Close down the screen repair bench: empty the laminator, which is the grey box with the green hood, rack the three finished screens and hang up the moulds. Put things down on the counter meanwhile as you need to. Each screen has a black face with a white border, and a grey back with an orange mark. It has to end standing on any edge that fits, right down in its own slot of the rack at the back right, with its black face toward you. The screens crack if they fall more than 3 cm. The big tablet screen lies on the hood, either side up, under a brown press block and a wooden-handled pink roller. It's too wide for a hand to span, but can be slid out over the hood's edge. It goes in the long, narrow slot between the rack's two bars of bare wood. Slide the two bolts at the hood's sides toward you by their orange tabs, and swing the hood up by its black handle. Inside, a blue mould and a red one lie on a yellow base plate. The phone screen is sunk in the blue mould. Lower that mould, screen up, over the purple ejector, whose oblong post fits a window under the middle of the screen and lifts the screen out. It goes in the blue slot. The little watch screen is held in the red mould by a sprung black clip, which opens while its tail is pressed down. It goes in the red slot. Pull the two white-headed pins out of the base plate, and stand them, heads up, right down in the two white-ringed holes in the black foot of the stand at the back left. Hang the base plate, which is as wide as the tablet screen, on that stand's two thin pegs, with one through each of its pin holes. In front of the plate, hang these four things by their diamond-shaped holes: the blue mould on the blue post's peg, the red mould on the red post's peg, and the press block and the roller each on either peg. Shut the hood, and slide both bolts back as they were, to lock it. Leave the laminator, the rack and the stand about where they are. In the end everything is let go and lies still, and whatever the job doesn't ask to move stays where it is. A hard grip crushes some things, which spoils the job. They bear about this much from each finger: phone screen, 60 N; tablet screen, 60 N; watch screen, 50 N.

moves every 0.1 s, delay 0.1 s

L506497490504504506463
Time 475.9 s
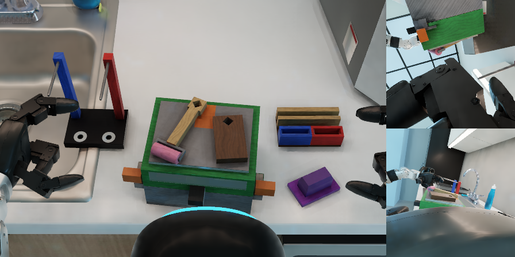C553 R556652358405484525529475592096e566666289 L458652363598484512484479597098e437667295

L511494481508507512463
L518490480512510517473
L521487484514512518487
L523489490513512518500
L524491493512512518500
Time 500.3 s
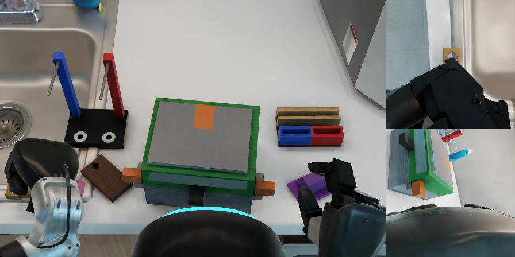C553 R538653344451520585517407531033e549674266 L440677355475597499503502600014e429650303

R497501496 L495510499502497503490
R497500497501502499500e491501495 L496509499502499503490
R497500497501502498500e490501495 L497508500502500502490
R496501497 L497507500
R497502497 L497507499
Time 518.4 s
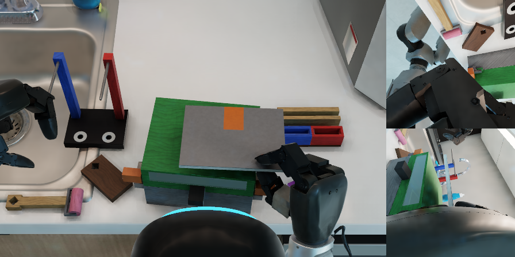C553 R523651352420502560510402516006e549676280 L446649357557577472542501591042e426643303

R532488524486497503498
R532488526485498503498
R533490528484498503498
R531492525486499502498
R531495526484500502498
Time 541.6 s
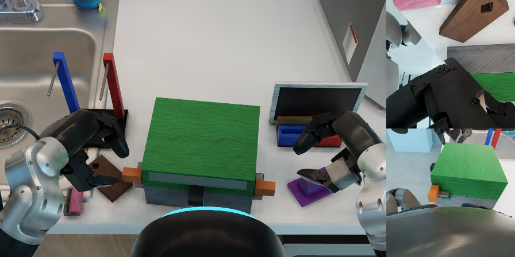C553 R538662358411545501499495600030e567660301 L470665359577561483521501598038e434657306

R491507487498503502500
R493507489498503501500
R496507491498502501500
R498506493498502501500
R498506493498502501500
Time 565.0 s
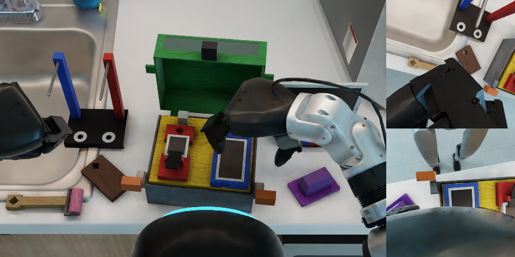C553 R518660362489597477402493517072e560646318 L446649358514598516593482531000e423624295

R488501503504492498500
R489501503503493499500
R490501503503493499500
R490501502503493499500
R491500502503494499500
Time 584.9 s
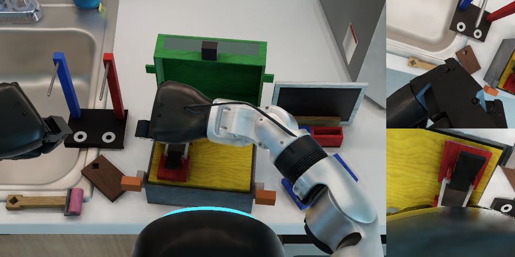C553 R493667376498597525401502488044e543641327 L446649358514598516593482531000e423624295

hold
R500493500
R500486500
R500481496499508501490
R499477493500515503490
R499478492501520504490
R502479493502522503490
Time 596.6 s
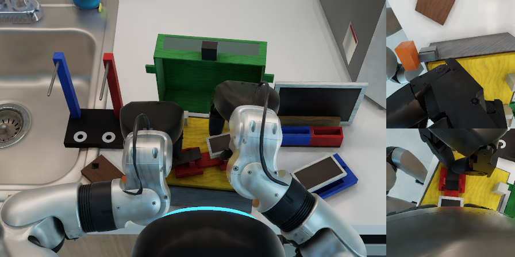C553 R509660366456589488471499596033e542654322 L489666362529595492525501597000e451643327

R500497500 L499490501
R500497500 L500490501
R500497500 L500491500
R500498501 L500493500
L499495500
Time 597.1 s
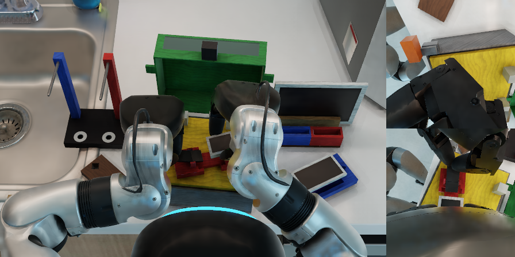C553 R509660366456589488471499596033e542654322 L489663362529595491525501597000e451643327

L499497501
L499497501e502503500
L500497501
L499497501
L500499500
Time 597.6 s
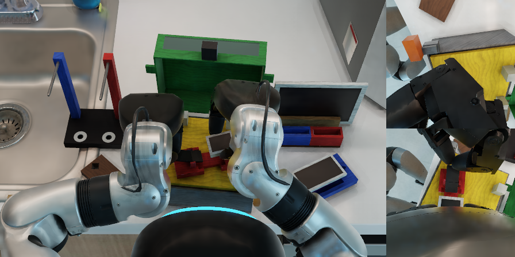C553 R509660366456589488470498595033e542654322 L489662362529595492525501597000e451643327

hold
hold
hold
hold
hold
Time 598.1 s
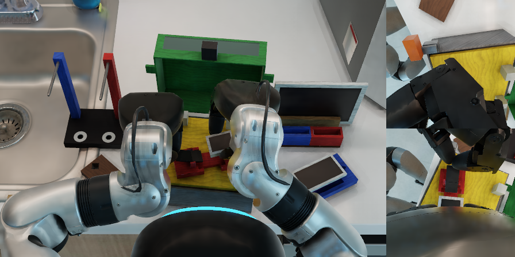C553 R509660366456589488470498595033e542654322 L489661362529595492525500597000e451642327

hold
R506499503505496495490 L500493500
R513499506510491491490 L500484500
R514499506512488490490 L489479493499502498500
R512499504512488491490 L476480486498505495500
R508498503510490493490 L475484483497506494500
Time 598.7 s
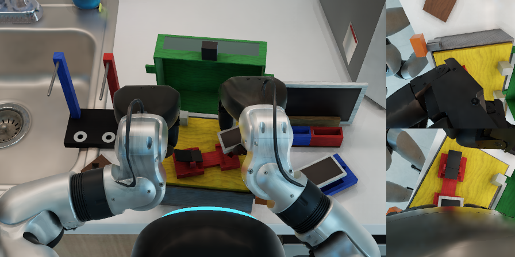C553 R514659368466594494462492592033e547654321 L486657361530595491525501597000e449640326

R509498503510490493490 L477486481497509493500
R510499504510489492490 L473487482497508492500
R509500504509490493490 L474489483498507492500
R510502504510489492490 L482489489499506494500
R512503505512488491490 L486491494500505495500
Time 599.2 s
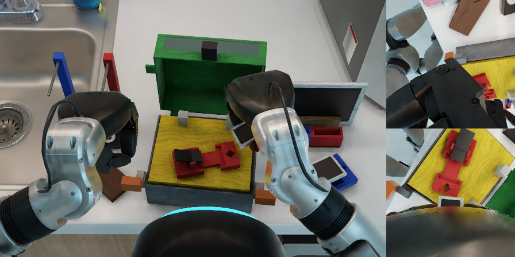C553 R519659370479598504447485583033e553655318 L474653355539591483533504594000e435642317

R515504505514487489490 L485494496499504496500
R515504506514486489490 L483495496498503495500
R515505506514485489490 L483495496498503496500
R515506506514485489490 L483495496499502496500
R518507507514486489490 L482496498499502496500
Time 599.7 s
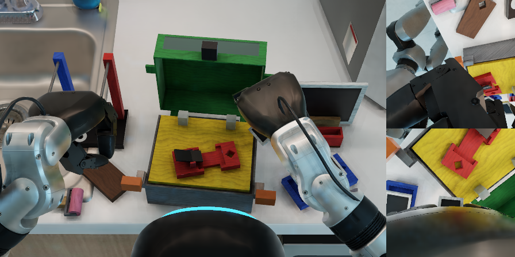C553 R527661373495597522428481567033e562654313 L467650353544588479537503593000e430644310

R517507507513486489490 L482496500499502495500
R517507507513486489490 L482497502498502495500
R518508507513486489490 L482497502498502495500
R519508508514486488490 L482497502498502495500
R521508508513486488490 L482497501499502495500
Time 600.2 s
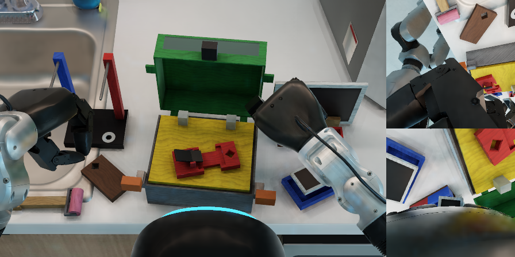C553 R534663376504591542413483546033e569651308 L459650354549584476539503592000e428646306

R521508508513486488490 L482498502499502495500
R522509507513487488490 L482499503499502495500
R522507508513487488490 L482499504499501495500
R523506508513487487490 L482500503499501495500
R524505508513487487490 L482500503498501496500
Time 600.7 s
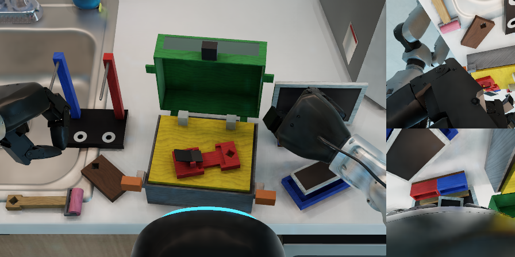C553 R543666379508579561403493522033e572648306 L451649356555580474541502591000e427646304

R523506507513487488490 L483499503498502496500
R518504504509492492490 L489499502499502497500
R517503504507494492490 L496498500
R514501504507494493490 L500497499
R516502505508494493490 L501497499
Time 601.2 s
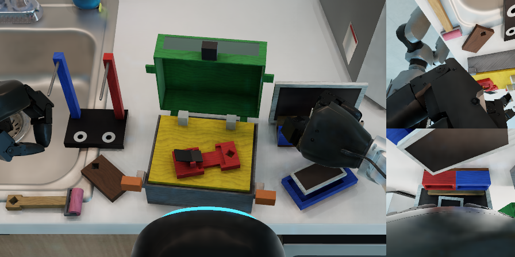C553 R549668381507568573400505505033e572646307 L446650357557577472541502591000e427645305

R513502503506495495490 L501497499
R509504502504498497490 L501497499
R505506501 L501498499
R503508501
R504509500
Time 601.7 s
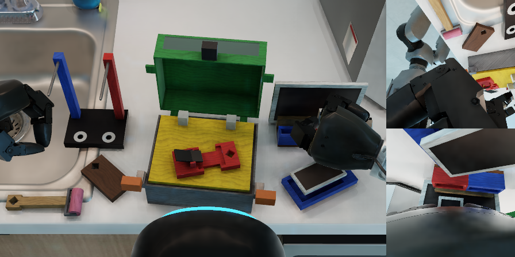C553 R552669382506562578401511499033e571646309 L446650357558577472542502591000e427645304

R504506500
R504504500
R504502500
R504502500
R503502499
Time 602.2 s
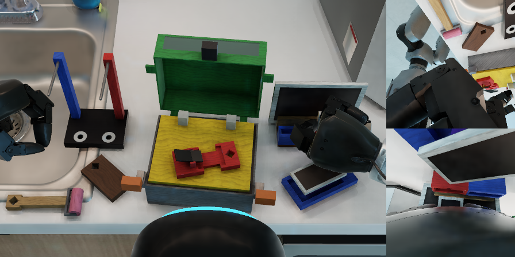C553 R552671382506562578401511499033e570647309 L446649357558577472542501591000e427645304

R503501500
R503501500
R502499500
hold
hold
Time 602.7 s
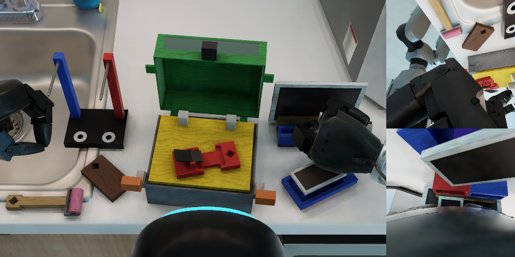C553 R553671382507563578401512500033e570647309 L446649357558577472542501591000e427645304

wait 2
R500502500499500502490
R501505500499499503490
R502508501
R501509502
R500506502
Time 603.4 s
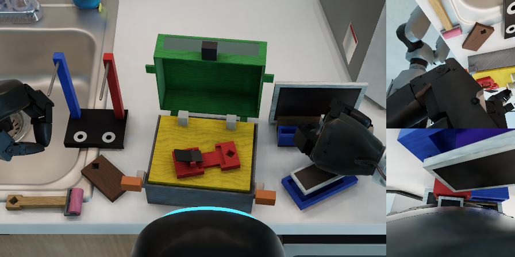C553 R554673382505563577400509499033e570648309 L446649357558577472542501591000e427645304

R499504502
R500504502
R499504501
R499504500
R498503500
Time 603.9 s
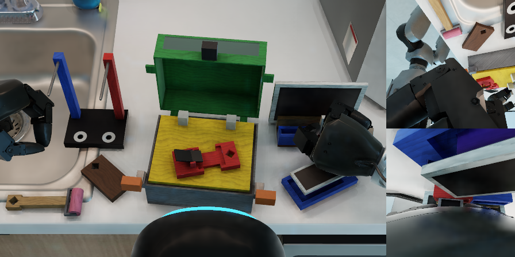C553 R554674383505563577400508500033e568649310 L446649357558577472542501591000e427645304

R498503500
R499504499
R499503499
R499502500
R499502500
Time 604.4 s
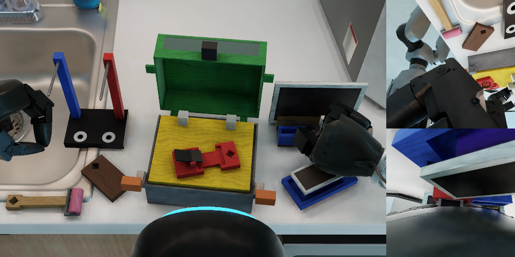C553 R554674383505563577400508500033e568649310 L446649357558577472542501591000e427645304

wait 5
R500501500
R500501499
hold
hold
hold
hold
